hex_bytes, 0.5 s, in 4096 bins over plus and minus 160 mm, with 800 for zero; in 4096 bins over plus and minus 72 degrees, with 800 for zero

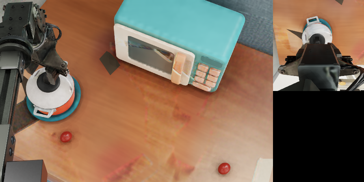R -154 648 328, 0 100 -1, 90 -1 -44, 33. Camera 768, 0 91 41, 100 0 0

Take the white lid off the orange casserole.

81381A9297FD7FE81E5C3
